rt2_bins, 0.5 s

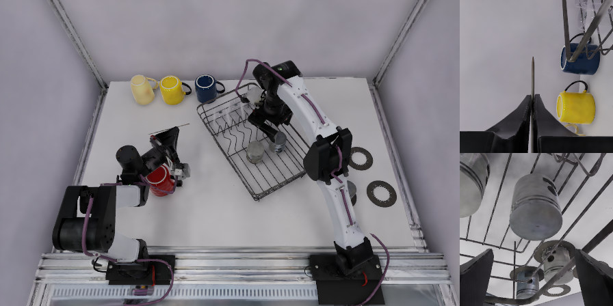R 410 -125 134, 7 4 -100, 80 -60 3, 76. L 375 200 186, 68 -73 -1, -10 -7 -99, 2. Camera -156 7 954, 51 3 -86, 0 -100 -3

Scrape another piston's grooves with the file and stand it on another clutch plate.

0 128 128 128 128 128 128 30 109 150 132 103 154 150 255
